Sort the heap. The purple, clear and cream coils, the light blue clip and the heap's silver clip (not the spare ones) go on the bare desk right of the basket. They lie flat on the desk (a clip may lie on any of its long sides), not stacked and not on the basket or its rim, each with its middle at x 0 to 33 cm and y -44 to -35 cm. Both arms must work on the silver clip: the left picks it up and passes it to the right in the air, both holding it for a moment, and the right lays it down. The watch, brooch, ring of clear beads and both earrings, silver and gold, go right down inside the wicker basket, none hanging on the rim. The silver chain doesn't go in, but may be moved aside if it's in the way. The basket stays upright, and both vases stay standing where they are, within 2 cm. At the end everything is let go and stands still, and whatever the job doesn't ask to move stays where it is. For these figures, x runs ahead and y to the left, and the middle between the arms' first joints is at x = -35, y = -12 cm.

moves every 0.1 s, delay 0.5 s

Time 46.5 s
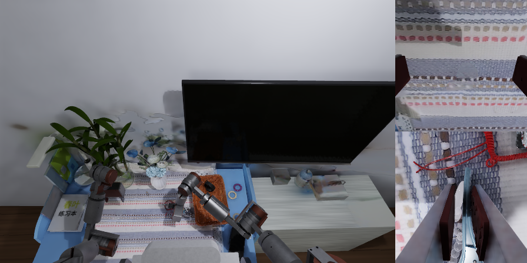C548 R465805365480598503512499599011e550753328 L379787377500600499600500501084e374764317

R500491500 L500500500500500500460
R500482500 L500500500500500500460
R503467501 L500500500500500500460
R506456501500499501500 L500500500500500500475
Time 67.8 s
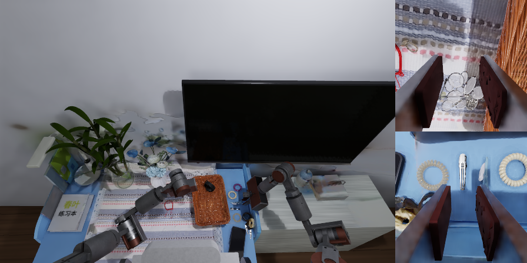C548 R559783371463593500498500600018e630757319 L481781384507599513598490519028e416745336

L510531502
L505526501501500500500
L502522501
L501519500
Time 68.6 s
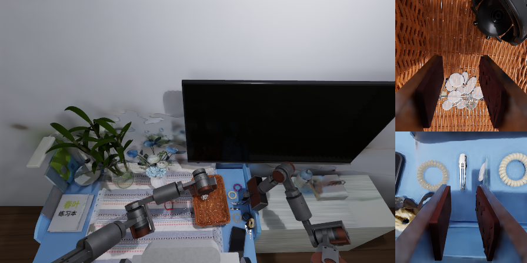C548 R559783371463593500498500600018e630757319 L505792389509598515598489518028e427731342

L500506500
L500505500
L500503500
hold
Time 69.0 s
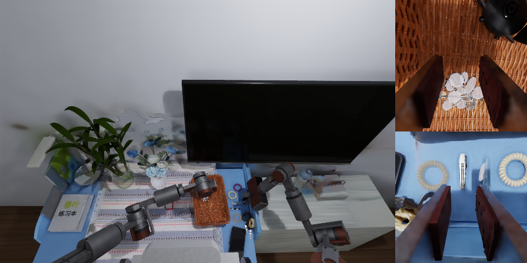C548 R559783371463593500498500600018e630757319 L506797389509598515598489518028e427734341

hold
hold
L500500500500500500514
L500500500500500500508
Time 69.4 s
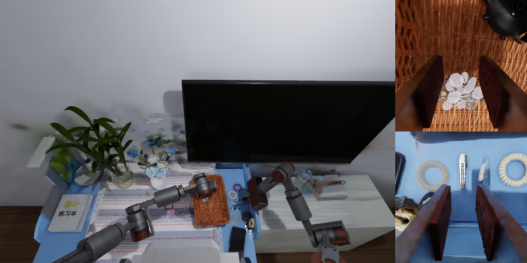C548 R559783371463593500498500600018e630757319 L506799389509598515598489518028e427734340

hold
hold
hold
hold
hold
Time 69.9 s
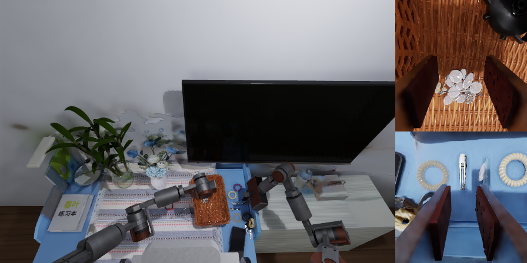C548 R559783371463593500498500600018e630757319 L506799389509598515598489518037e427734340

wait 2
L500492500
L500483500
L498475499501509500500
L496468498502517501500
L484466491503523501500e483505504
L473466485503529501500e474513502
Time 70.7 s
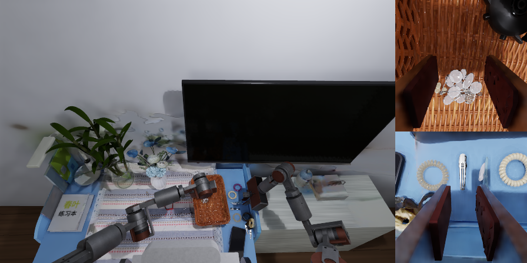C548 R559783371463593500498500600018e630757319 L506799388509598515598489518037e426734341

L464480480503530502500
L458491477503529502500
L455503476503529502500e457526493
L456510477503530502500e460531485
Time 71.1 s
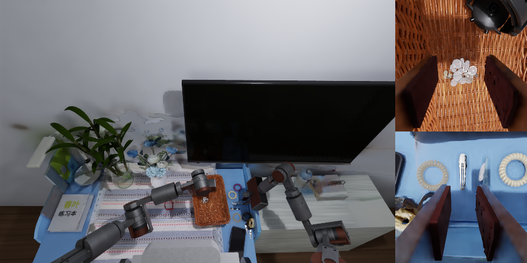C548 R559783371463593500498500600018e630757319 L504787387511598516599489498037e423732343

L465522480502528502500
L472531484502526502500
L482530490502520501500e482525480
L491526496502515501500e497527477
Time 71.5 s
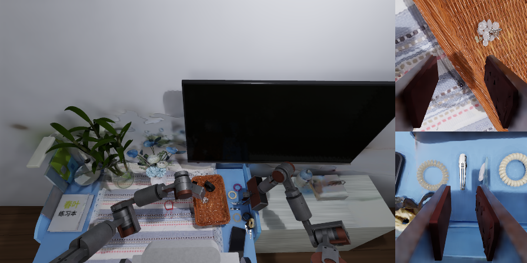C548 R559783371463593500498500600018e630757319 L486779376516598514585494447037e404739343

L498520496500510501500
L500515498500508500500
L500507500500504500500e504510490
L499502500e507509491
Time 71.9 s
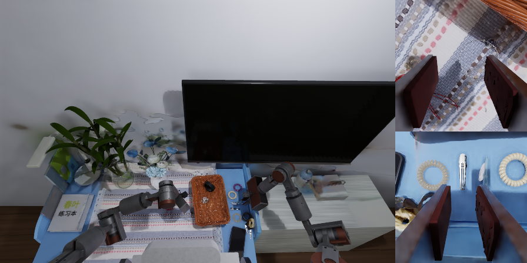C548 R559783371463593500498500600018e630757319 L474789370517598512560499420037e391748339

hold
hold
hold
L504505502501500500495
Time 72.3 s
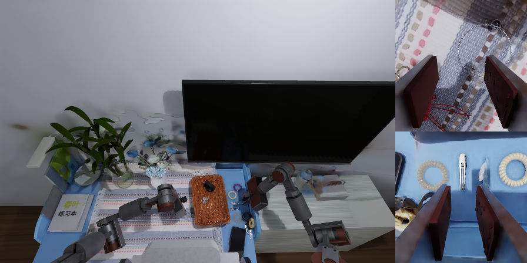C548 R559783371463593500498500600018e630757319 L472797369518598510547501412037e390754333

L508510504501501500495
L508511503500501500491e516513485
L506511502500500500491e518516481
L504511500500499500493
L503509501500500500495
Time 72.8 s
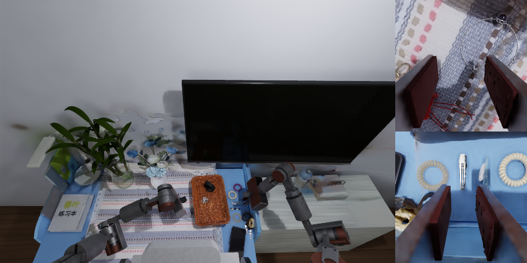C548 R559783371463593500498500600018e630757319 L473798370518598511548501412034e393757330

L501507500
L500506500e508509488
L500505500e510510486
L501504498
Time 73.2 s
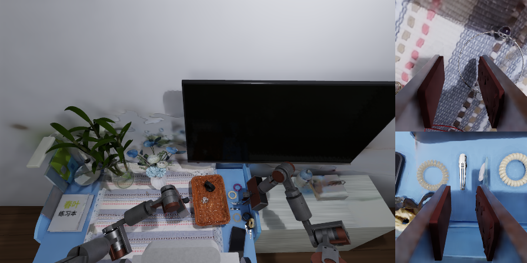C548 R559783371463593500498500600018e630757319 L476802371517598511547501412024e397760326

L501502500
hold
hold
hold
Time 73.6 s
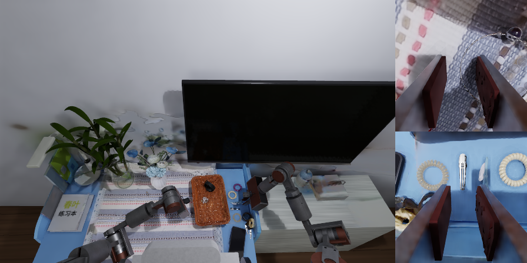C548 R559783371463593500498500600018e630757319 L476805371518598511546501411023e399762324

hold
L499500500500500500495
L500500500500500500495
L500500500500500500491
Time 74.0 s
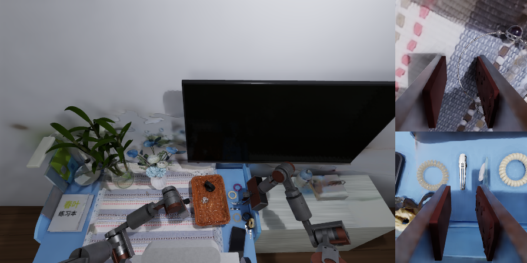C548 R559783371463593500498500600018e630757319 L476805371518598511546501411023e400763323

L500500500500500500491
L500500500500500500493
L500500500500500500495
L500500500500500500495
L500500500500500500495
hold
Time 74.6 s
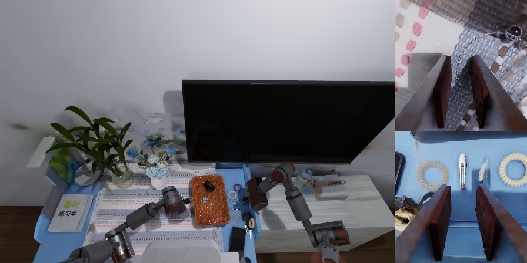C548 R559783371463593500498500600018e630757319 L477805371518598511546501411013e400763323

hold
hold
L500500500500500500506
hold
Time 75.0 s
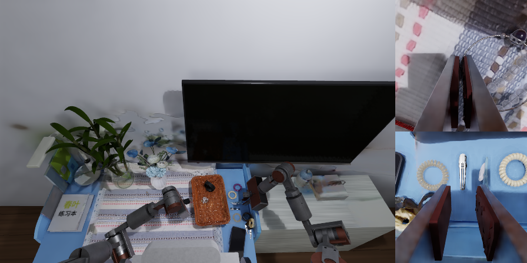C548 R559783371463593500498500600018e630757319 L477805371518598511546501411002e400763323

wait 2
L500498500
L500495501
L499492505
L499492508
L500494513e506496503
L499498516e505496504
L500501513
L500502510500499500500
L500503507
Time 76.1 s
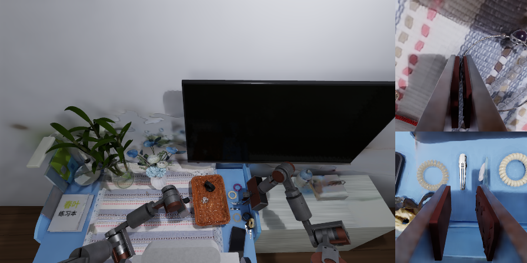C548 R559783371463593500498500600018e630757319 L476804372518598511547501412002e400762323

L500504505
L500504503
L500504502
L500502501
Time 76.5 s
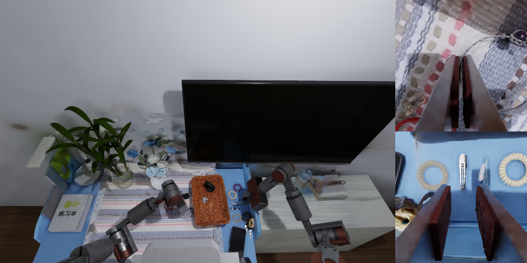C548 R559783371463593500498500600018e630757319 L475803378517598511547501412002e401760325

hold
hold
hold
L500500500499500500528
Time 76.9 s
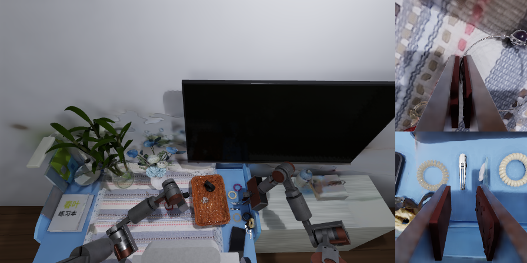C548 R559783371463593500498500600018e630757319 L475805380517598511547501412002e402760326

L500500500500500500528
L500500500500500499511
hold
hold
hold
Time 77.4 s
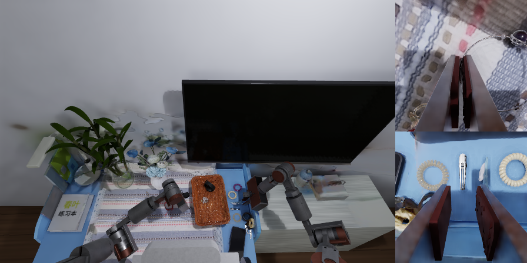C548 R559783371463593500498500600018e630757319 L475805380517598510547501412018e402760326

hold
hold
L500493500
L500485500
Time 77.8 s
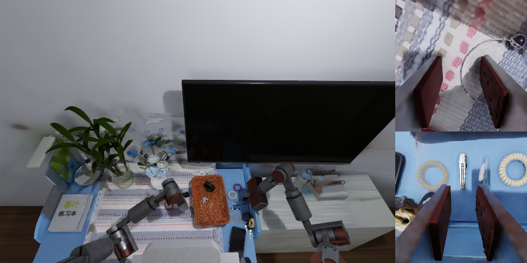C548 R559783371463593500498500600018e630757319 L475805380518598510547501412029e402759327

L498478491498502505500
L496474483496504510500
L494481471495505512500
L491489462494505513500
L493499467495505511500
L495507475496504509500
L496509482497503506500
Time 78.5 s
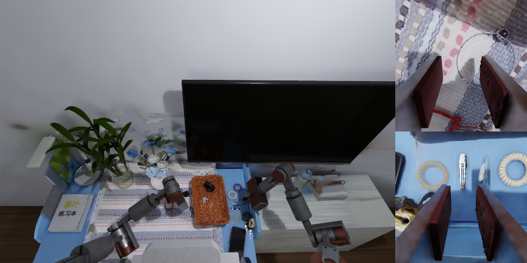C548 R559783371463593500498500600018e630757319 L474797376511599507545501411029e405757329

L498508488498502504500
L498505494499501503500
L500501498
hold
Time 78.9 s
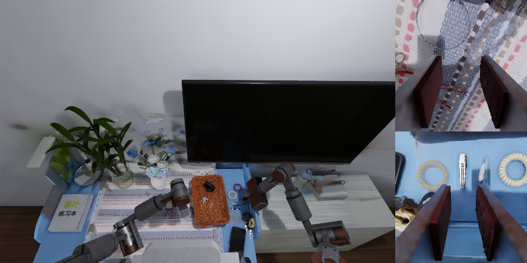C548 R559783371463593500498500600018e630757319 L471795363494600499539501408029e411755330

hold
hold
hold
L501507500500500500518
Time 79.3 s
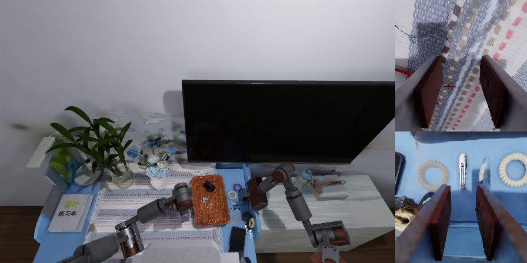C548 R559783371463593500498500600018e630757319 L471797360490600497537501407029e412755329

L502514501500500500518
L502514500500500500505
L501512500
L500510500
L500508500e503506492
L500506500e504506491
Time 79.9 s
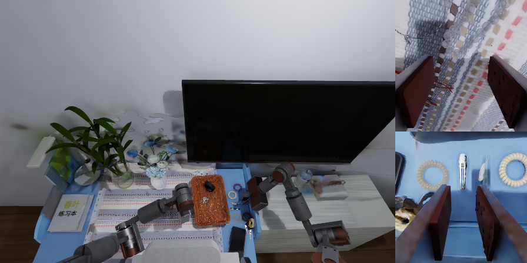C548 R559783371463593500498500600018e630757319 L472800359490599497536500407047e412756328

L500506499
L500503500
L500500500
hold
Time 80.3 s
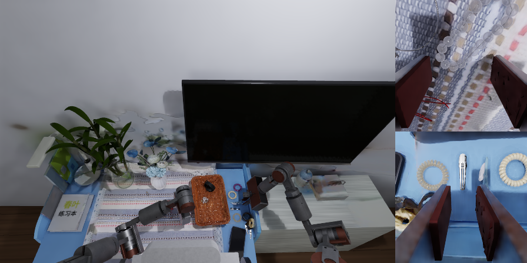C548 R559783371463593500498500600018e630757319 L471805360490599497536501407047e412757327

hold
L500500500500499500495
L500500500500499500495
L500501500500500500491
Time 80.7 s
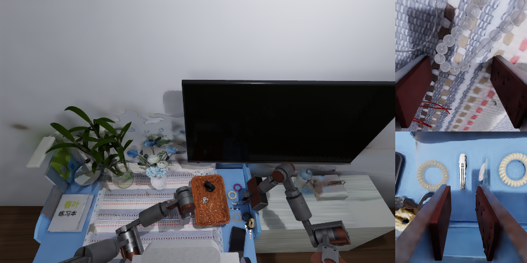C548 R559783371463593500498500600018e630757319 L471806359489599497536501407047e413758325

L500500500500500500491
L500500500500500500491
L500500500500500500491
L500500500500500500491
L500500500500500500491
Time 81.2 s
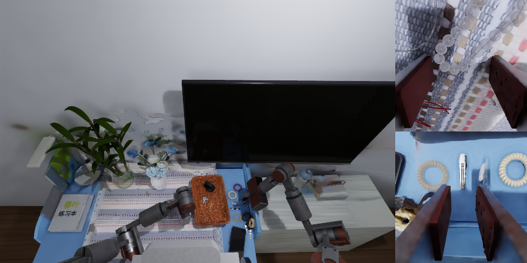C548 R559783371463593500498500600018e630757319 L471806359490599497536501407043e413758325

L500500500500500500491
L500500500500500500491
L500500500500500500491
L500500500500500500491
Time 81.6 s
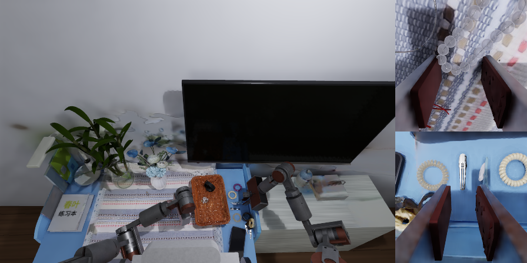C548 R559783371463593500498500600018e630757319 L472806359490599497536501407028e413758325

L500500500500500500491
L500500500500500500495
L500500500500500500495
L500500500500500500495
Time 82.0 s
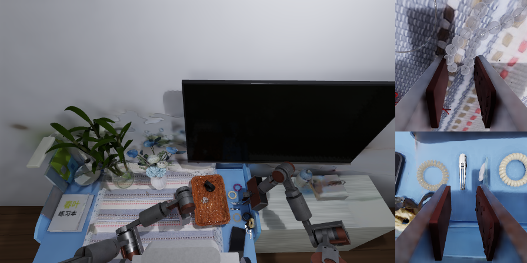C548 R559783371463593500498500600018e630757319 L472806359490599497536501407020e413758325

L500500500500500500506
hold
hold
L500497500
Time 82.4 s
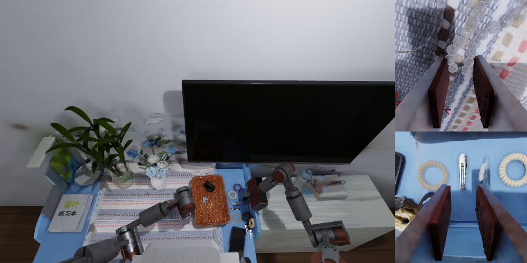C548 R559783371463593500498500600018e630757319 L472806359490599497536501407019e413758325

L500494500
L499490500
L498486500
L498484500
L498483500
L498490500
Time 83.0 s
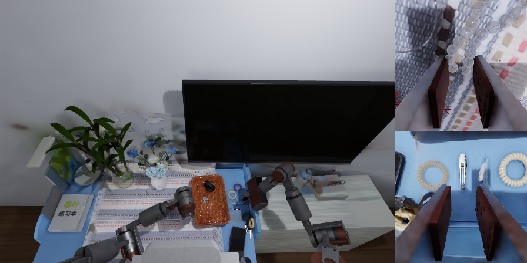C548 R559783371463593500498500600018e630757319 L472805359490599497537501407019e413758325

L500497501
L500500501
hold
hold
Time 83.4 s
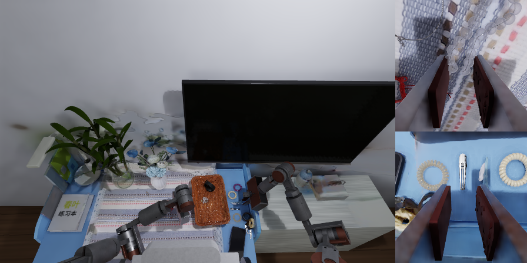C548 R559783371463593500498500600018e630757319 L471799359490599497537501407019e414757326

L500491500
L500481500
L508469501501503497500
L516461502501504494500
L537469505502505492500
L555479507503506491500e523475513
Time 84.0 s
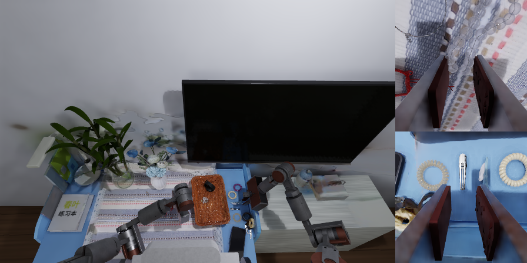C548 R559783371463593500498500600018e630757319 L470797359490599497537501407019e415756327

L560492507503506491500e520477511
L559504507502506492500
L545516505502504493500
L532523505502504494500
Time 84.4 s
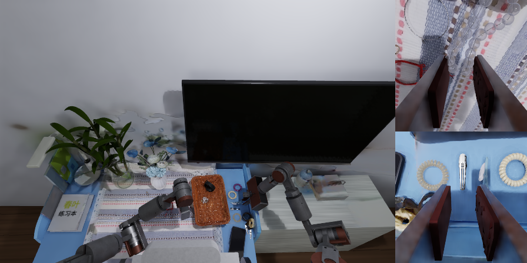C548 R559783371463593500498500600018e630757319 L476784360495600498533500406019e418751330

L519526502501503495500
L510525501501502496500
L504522501501502497500
L502518500
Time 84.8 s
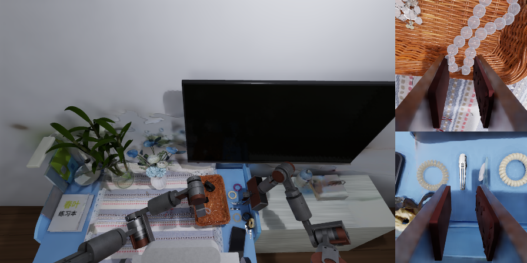C548 R559783371463593500498500600018e630757319 L501783364508600502525500403019e426743335

L500515500e502513488
L500512500500501499500e503512487
L500509499
L500507499
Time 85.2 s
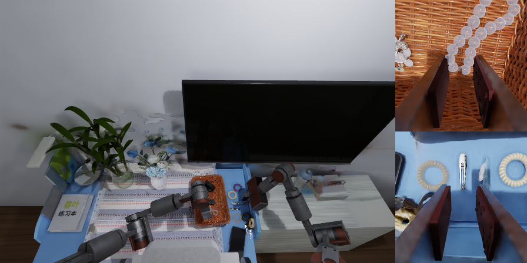C548 R559783371463593500498500600018e630757319 L509794365516599504520500402019e425745333

L500506500
L500505500
L500503500e504504494
Le504503495
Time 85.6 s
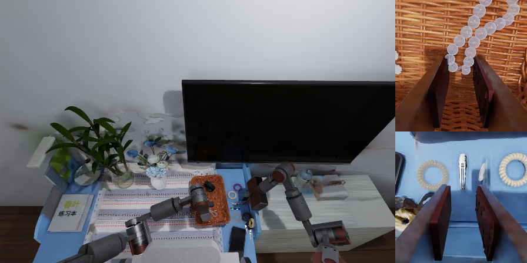C548 R559783371463593500498500600018e630757319 L508799365517599504519500402019e425749330

hold
hold
hold
L500500500500500500514
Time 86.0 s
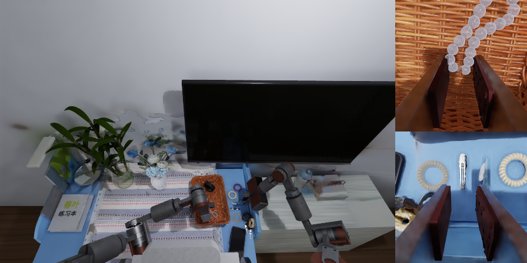C548 R559783371463593500498500600018e630757319 L509801365517598504519501402019e425750329

L500500500500500500506
hold
hold
hold
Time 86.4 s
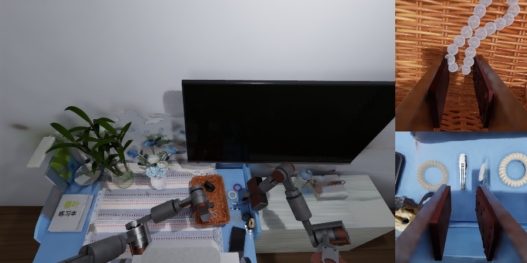C548 R559783371463593500498500600018e630757319 L509802365517598504519501402019e425750328

hold
hold
hold
hold
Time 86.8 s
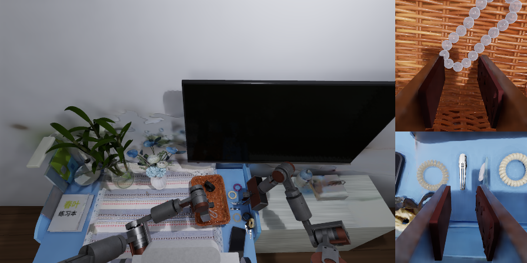C548 R559783371463593500498500600018e630757319 L509802365517598504519501402026e425750328

L500492500
L500484500
L496473501500504504500
L492464503501508508500
L475464512502512510500
L459467519502514512500
L451481522503514513500
L447492523503514513500e482494511
